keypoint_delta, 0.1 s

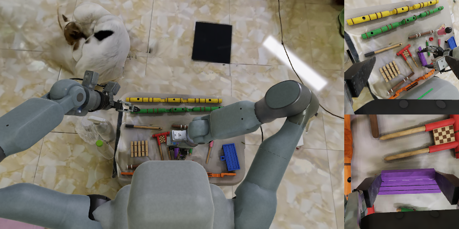R 21 1259 300, -29 96 -2, -6 1 100, 78. L -161 1007 407, 50 85 19, 84 -42 -34, 101. Camera 1285, 0 94 35, 100 0 0

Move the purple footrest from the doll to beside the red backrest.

R502500502500500511501500490
